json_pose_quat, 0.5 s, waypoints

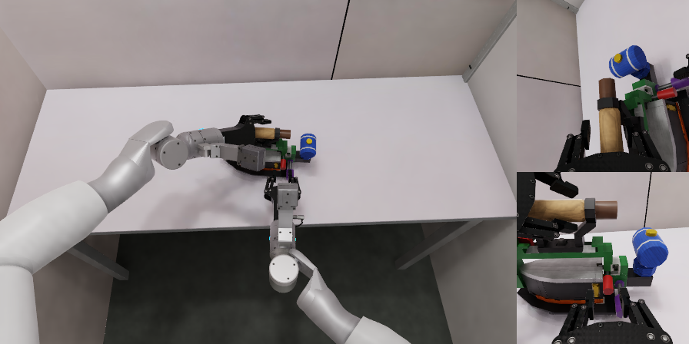R 559 -59 76, 99 -3 -13, -3 -100 3, 31. L 632 -16 163, 47 -76 -45, -64 6 -76, 41. Camera 147 -7 867, 47 1 -88, 0 -100 -1
{"right": {"position": [0.559, -0.059, 0.076], "rotation": [0.021, 0.751, -0.002, 0.660], "gripper": 0.031}, "left": {"position": [0.632, -0.016, 0.163], "rotation": [0.003, -0.444, 0.727, -0.524], "gripper": 0.041}}

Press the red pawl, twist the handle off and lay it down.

{"right": {"position": [0.569, -0.039, 0.116], "rotation": [0.061, 0.699, 0.303, 0.645], "gripper": 0.042}, "left": {"position": [0.612, 0.024, 0.183], "rotation": [0.006, -0.447, 0.727, -0.521], "gripper": 0.037}}
